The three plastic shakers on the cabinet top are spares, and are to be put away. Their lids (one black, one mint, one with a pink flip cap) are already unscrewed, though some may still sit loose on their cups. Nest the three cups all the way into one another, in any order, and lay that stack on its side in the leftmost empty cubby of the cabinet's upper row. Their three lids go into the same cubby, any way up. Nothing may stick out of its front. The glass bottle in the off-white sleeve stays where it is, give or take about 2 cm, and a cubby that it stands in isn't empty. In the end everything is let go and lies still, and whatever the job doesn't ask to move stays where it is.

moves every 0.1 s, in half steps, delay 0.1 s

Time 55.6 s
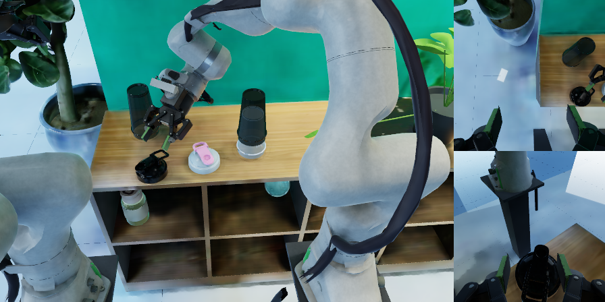C544 R448677442452545424415499553066e542570424 L389604437495586550599499511088e420564288

R490510505500506496500
R490510505500504496500
R492512505500504496500
R492510503
R496508502
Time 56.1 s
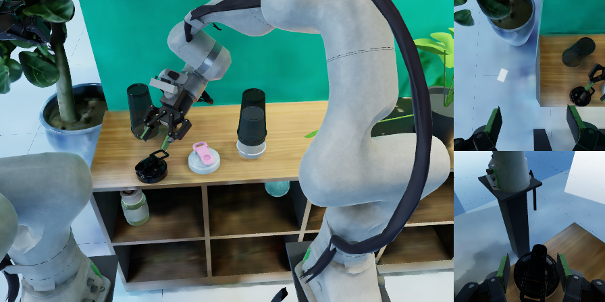C544 R447677442452545425416499554066e542570425 L389604437495586550599499511088e420564288

R498504502
hold
hold
hold
hold
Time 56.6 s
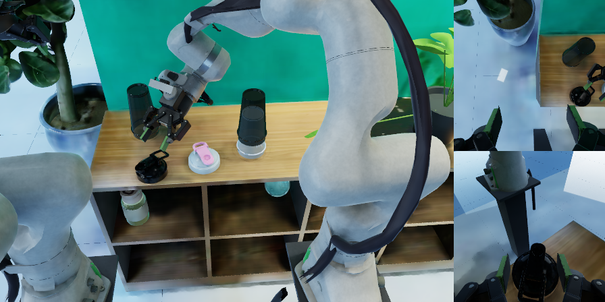C544 R447678443451545425416500555066e542571425 L389604437495586550599499511088e420564288

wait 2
R495510492502514500500
R489520485502528500500
R486532475500534500500
R492538463502534500500
R496542460504522500500
R498544460506512499500
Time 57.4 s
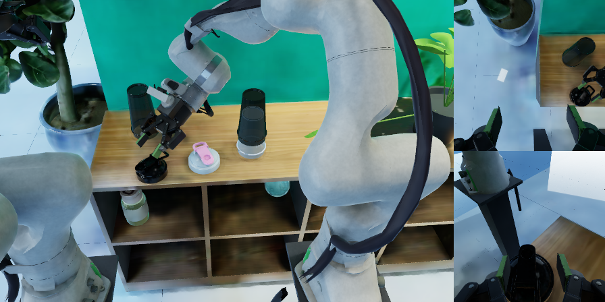C544 R441684442439544434427502568066e542571425 L389604437495586550599499511088e420564288

R499538466506504501500
R495536472506500503500
R496526482504500504500
R497518488504498504500
R499510492504498504500
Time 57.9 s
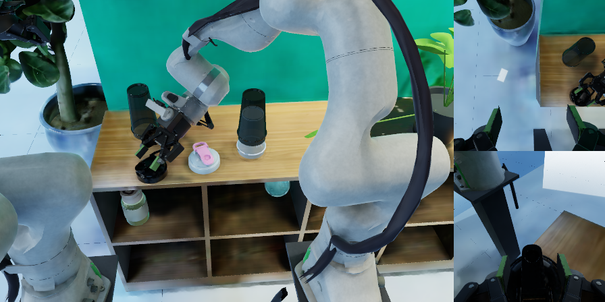C544 R440691437438545436430503571066e541571425 L389604437495586550599499511088e420564288

R500504496507498505500
R500504496507498505500
R500504496507498505500
R502504496504500504460
R502504496502500502460
